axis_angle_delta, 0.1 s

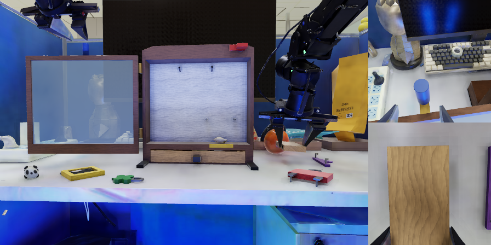R 541 -284 50, 38 -2 -93, -20 -98 -6, 48. L 535 238 314, 90 -11 -43, -12 -99 -1, 35. Camera -39 -17 124, 100 0 -3, 0 -100 0

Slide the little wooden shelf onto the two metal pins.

right position: -3.8 2.1 1.8; rotation: 0.81 0.01 -0.59 20.3; gripper: 0.4
left position: -2.4 -3.0 -2.6; rotation: 0.16 -0.53 0.84 3.4; gripper: 3.6
